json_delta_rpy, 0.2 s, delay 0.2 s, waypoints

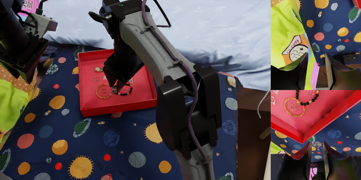R 348 29 125, 8 6 -100, -55 -83 -9, 22. L 298 258 203, 12 2 -99, -33 -94 -6, 35. Camera -47 -71 708, 55 7 -83, 12 -99 0

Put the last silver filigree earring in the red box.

{"right": {"position": {"x": 57.8, "y": 16.0, "z": 2.8}, "rotation": {"roll": 5.0, "pitch": -10.2, "yaw": 5.2}, "grip": 0.00}, "left": {"position": {"x": -0.2, "y": -0.1, "z": -0.3}, "rotation": {"roll": -0.3, "pitch": 0.2, "yaw": 0.0}}}
